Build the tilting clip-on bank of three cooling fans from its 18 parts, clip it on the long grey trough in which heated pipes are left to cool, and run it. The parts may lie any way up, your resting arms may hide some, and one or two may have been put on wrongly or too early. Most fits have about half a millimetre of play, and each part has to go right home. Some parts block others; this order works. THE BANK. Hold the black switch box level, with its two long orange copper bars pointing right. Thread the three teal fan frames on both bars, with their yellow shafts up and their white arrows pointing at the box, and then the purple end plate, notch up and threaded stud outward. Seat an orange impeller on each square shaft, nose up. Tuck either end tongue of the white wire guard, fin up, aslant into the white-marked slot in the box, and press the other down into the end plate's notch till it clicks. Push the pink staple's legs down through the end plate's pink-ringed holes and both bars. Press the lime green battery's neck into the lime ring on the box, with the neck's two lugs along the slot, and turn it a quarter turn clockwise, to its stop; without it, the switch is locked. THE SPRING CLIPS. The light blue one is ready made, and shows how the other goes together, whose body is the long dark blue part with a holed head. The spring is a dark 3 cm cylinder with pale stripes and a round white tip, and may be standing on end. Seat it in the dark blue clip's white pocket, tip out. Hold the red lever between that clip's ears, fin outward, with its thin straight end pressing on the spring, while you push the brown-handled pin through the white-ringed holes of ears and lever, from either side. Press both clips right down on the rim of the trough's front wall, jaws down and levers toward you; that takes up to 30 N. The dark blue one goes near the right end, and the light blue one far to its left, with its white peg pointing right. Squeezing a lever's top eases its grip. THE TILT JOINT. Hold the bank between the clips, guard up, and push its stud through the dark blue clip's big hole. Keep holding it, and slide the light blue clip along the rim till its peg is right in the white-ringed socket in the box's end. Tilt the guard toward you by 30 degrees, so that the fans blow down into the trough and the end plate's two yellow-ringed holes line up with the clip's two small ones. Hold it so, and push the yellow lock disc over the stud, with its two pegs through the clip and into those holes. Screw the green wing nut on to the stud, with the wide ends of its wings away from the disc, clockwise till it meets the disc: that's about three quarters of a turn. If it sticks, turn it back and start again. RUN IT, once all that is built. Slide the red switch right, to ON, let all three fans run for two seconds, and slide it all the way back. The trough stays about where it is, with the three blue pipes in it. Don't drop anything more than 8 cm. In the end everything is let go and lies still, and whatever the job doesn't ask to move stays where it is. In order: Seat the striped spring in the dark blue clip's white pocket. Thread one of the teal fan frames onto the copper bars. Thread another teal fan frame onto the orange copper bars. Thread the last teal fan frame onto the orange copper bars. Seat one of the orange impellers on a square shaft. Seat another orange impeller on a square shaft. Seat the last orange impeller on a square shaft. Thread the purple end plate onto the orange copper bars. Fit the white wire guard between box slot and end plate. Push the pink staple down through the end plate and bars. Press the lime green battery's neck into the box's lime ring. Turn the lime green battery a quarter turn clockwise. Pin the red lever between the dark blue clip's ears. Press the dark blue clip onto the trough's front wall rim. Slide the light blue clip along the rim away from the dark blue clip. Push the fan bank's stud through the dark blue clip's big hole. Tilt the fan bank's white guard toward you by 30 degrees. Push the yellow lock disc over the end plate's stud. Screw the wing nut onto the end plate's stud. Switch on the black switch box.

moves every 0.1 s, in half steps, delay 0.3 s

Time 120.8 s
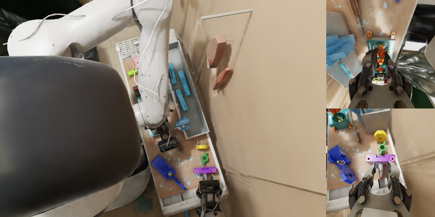C579 R545752230496557582600498506029e516649148 L496750279505600492407502464013e494637346

hold
L502502501496502499490
L503502499494504498490
L501500503494506500490
L502500501492508497490
L503500503495504496490
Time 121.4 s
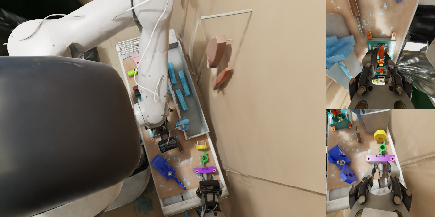C579 R545752230496557582600498506029e516649148 L497751279506599490406502465013e493638347

hold
hold
hold
hold
